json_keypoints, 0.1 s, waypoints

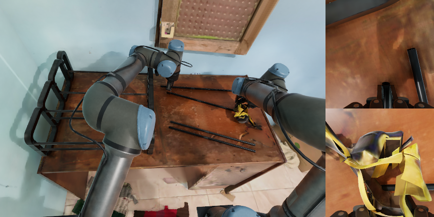R 564 -559 45, 4 11 -99, 30 95 12, 45. L 695 -161 17, -7 1 -100, 95 -32 -6, 10. Camera 4 8 856, 56 -12 -82, -7 -99 10
{"right": {"points": [558.2, -572.2, 163.8, 553.8, -589.7, 40.7, 573.3, -527.7, 48.6]}, "left": {"points": [703.0, -161.5, 136.6, 709.3, -165.7, 15.9, 680.7, -156.0, 17.8]}}

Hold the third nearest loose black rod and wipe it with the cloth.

{"right": {"points": [558.5, -572.1, 169.3, 559.2, -571.3, 48.5, 567.6, -546.1, 51.7]}, "left": {"points": [702.6, -161.9, 136.5, 704.0, -164.9, 16.1, 685.0, -158.7, 17.4]}}
